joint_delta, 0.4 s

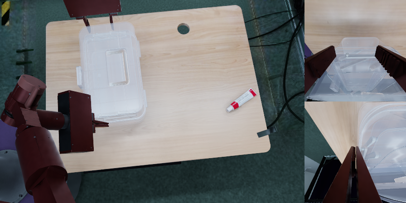R joints 62 106 -30 -96 78 72 -44, 397 -71 133, 47 -13 -87, 34 94 4, 0. L joints -27 62 -20 -74 97 -90 67, 525 245 135, -7 -21 -97, 95 -32 0, 73. Camera 474 -259 946, 11 23 -97, 90 -44 0

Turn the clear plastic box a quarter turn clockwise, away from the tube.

R463505532520485555519500 L492513504535492495562499
